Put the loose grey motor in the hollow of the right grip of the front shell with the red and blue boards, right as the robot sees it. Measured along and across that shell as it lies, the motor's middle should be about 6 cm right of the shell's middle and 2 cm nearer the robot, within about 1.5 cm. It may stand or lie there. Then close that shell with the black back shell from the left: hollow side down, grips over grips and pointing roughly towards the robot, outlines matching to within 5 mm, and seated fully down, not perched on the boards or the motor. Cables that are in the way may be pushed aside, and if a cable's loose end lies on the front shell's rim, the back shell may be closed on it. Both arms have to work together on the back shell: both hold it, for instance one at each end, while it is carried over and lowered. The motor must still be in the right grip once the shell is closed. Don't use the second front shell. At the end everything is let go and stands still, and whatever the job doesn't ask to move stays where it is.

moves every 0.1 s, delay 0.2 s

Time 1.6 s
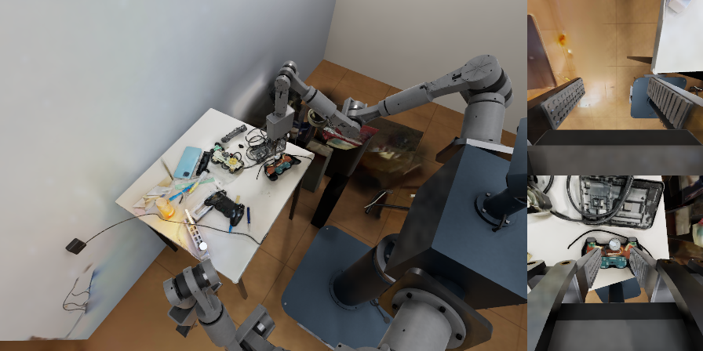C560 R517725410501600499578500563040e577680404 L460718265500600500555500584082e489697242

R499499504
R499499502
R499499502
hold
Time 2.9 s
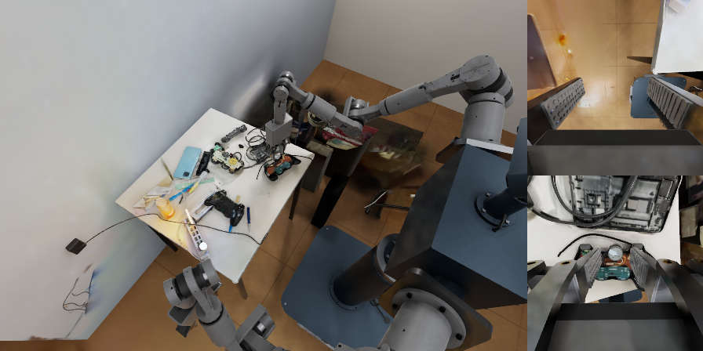C560 R516736411500600500578500563040e581683408 L460718265500600500555500584082e489697242

R501505500e503501506
Re502500507
R500500502
hold
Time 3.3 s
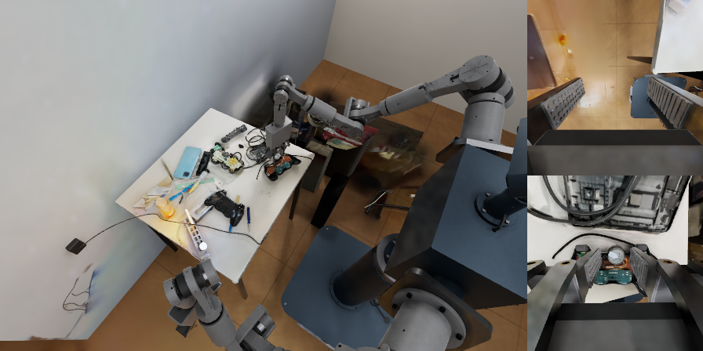C560 R516739411501600499578500563040e582684408 L460718265500600500555500584082e489697242

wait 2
R500501500500500500495
R501501500500500500495
R501501499500500500495
R501502499500500500494
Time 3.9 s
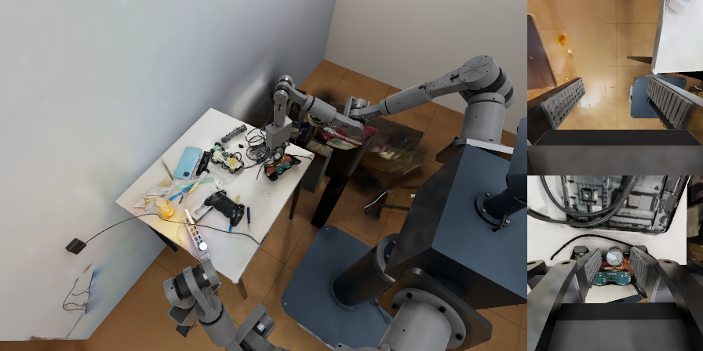C560 R516739411501600500578500563038e582684409 L460718265500600500555500584082e489697242

R501501500500500500494e502500507
R500501500500500500494e502499507
R500500501500500500494
R500500500500500500494
